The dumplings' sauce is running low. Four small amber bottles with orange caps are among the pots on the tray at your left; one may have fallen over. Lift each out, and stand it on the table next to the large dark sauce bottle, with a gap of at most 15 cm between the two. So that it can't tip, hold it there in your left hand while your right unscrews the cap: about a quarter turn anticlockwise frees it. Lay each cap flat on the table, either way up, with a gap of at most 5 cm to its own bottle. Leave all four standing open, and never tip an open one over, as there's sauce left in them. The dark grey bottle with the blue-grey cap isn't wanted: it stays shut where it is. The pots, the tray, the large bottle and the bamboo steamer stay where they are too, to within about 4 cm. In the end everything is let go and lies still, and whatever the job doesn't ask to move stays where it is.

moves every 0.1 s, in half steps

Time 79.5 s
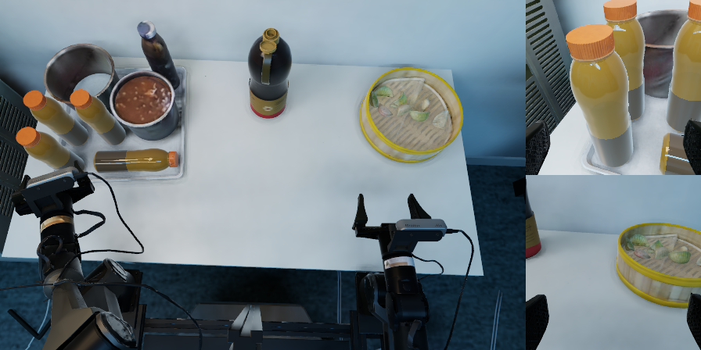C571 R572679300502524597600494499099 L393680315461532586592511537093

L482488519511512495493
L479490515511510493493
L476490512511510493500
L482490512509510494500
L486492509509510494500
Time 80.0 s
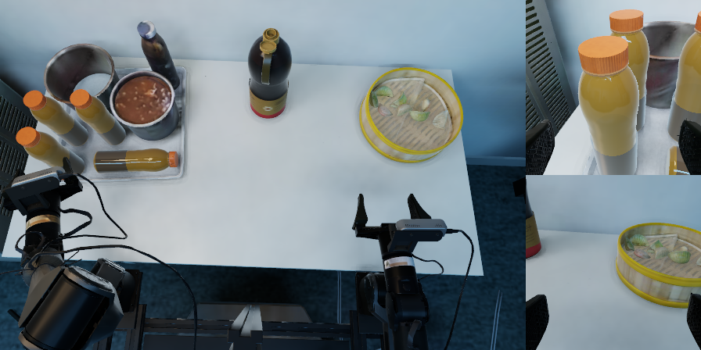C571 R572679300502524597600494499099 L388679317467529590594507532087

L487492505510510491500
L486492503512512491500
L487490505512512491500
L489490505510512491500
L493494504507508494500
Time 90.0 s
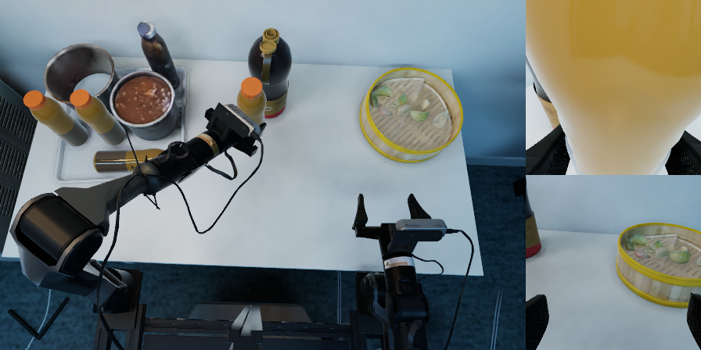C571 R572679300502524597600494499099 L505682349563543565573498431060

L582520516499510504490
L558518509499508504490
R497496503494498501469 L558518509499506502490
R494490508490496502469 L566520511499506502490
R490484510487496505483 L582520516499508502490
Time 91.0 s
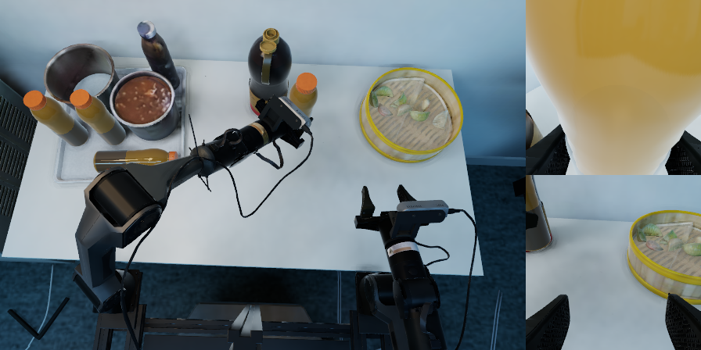C571 R569675304497538592600498504068 L531687355569541560566499425060

R489484523484496504500 L557524507
R486484530481496504500 L565528514499504502490
R482478537477496505500 L578532519
R478472548474498504500 L578544517
R476472555474500502500 L573554516495502505490
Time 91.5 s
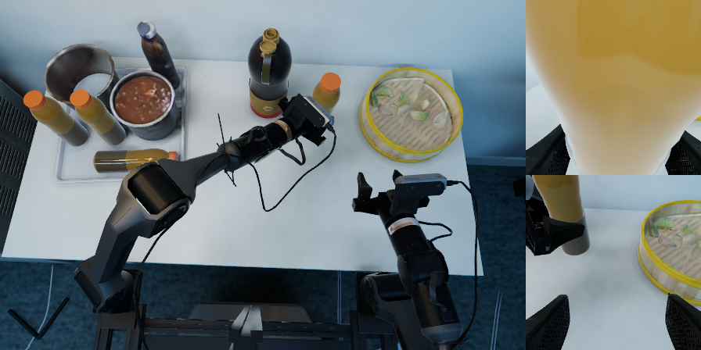C571 R565670312492553585600503508068 L547694360571540558564499423060

R479476552478502501500 L560552513495502505490
R480476558480506501500 L539548508495500505490
R480476566477506499500 L523544503495500503490
R482480564479506499500 L516534500
R480480566481510498500 L510532498
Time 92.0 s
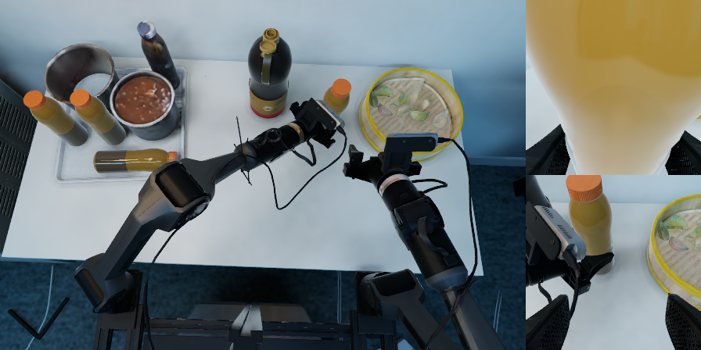C571 R560664325494564577600505504068 L551704361569544557564498423060

R479480570483512498500 L509530496
R479480570485514497500 L507526496
R480482572485518497500 L509514496
R478484575487522497500 L507510494
R483486568489522498500 L506510492
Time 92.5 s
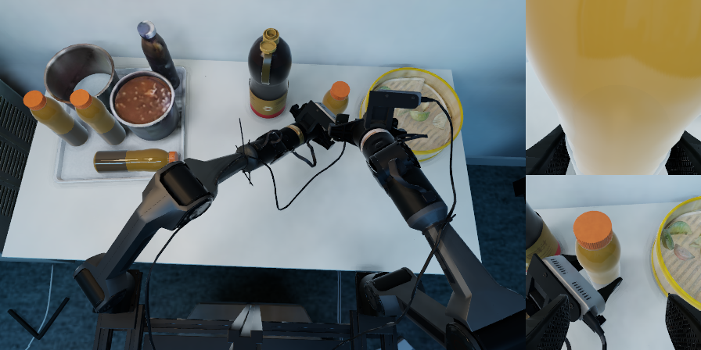C571 R555661340502571570600504492068 L552706362570543557564497424060

R483488570489526498500 L504510493
R485492567491528498500 L504510493
R485494561491528498500 L504510493
R494498538495520497500 L504510493
R497500530495520495500 L503510493
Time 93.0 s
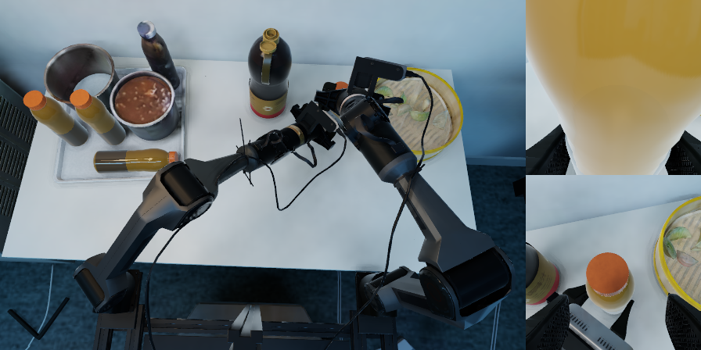C571 R551660352513575565597504476068 L552706361570542557564498423060

R497502530495522495500 L503508493
R497504530495522497500 L501508496
R500506525495520497500 L500508498
R501504520497516497500 L500508498
R502506516497518495500 L498508499
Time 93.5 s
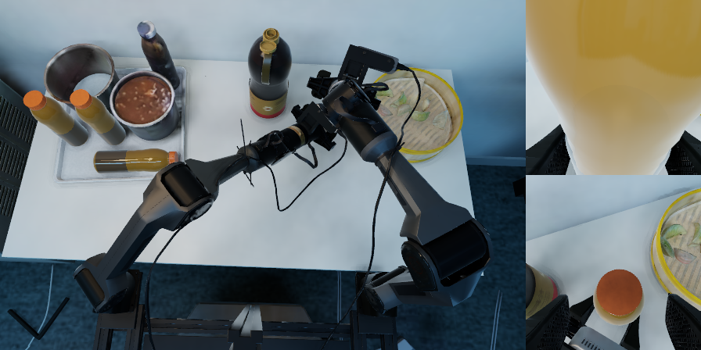C571 R549661357521576561593503464068 L553706361570542557564498423060

R503508514497518495500 L498506499
R503510512494520493500 L498506499
R505512511494522493500 L498506499
R506508507495516495500 L498506499
R507504504497510497500 L498506499
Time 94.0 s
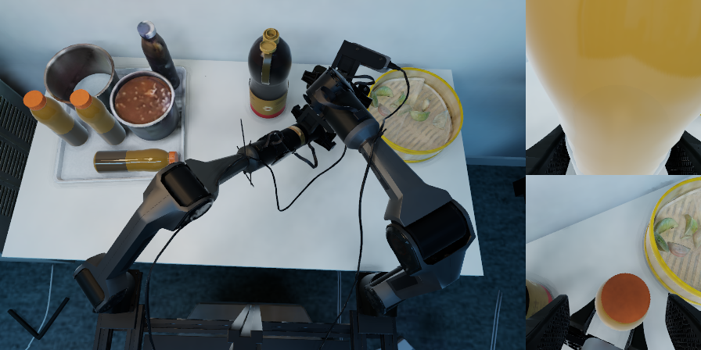C571 R548663359529578556589500453068 L553706361570542557564498423060

R507500503 L498506499
R504498501 L498506499
R504498501 L500506498
R504500501 L498506499
R506500501 L498504500
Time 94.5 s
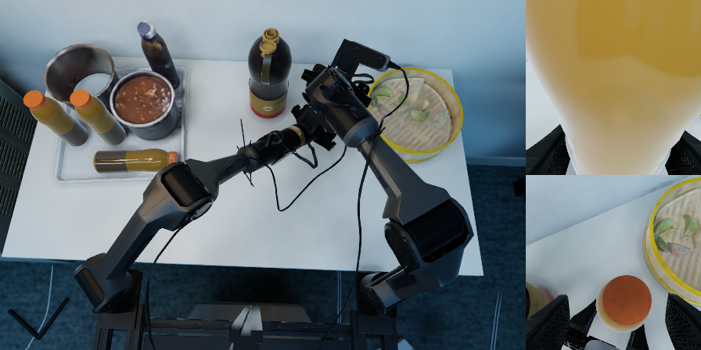C571 R548663360530578555588500453068 L553706361570542557564498423060

R504500501 L500504500
L498504500
L498504500
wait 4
R504516501500508500500
R511532504500518498500
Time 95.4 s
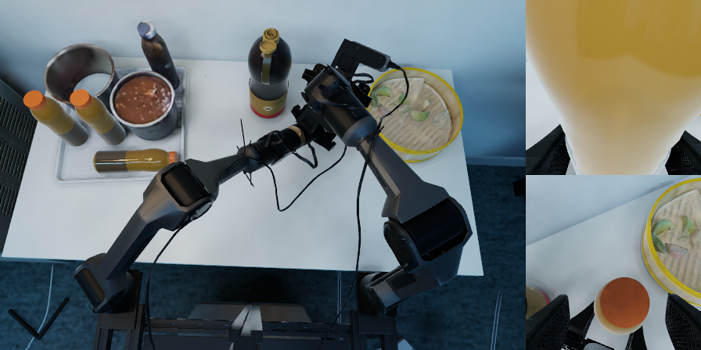C571 R549664360532577555587499451068 L553706361570542557564498423060

R513540503500522500500
R515542501500520498500
R510532500500514498500
R510524498498510499500
R505516497498506499460
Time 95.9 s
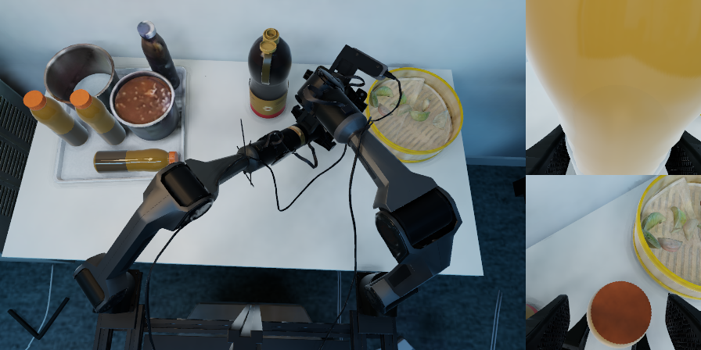C571 R551670362538577552581500441061 L553706361570542557564498423060

R505512495498502499460
R503508495498502499460
R501508496498500500470
R501506496498500500470
R501506496498500500470
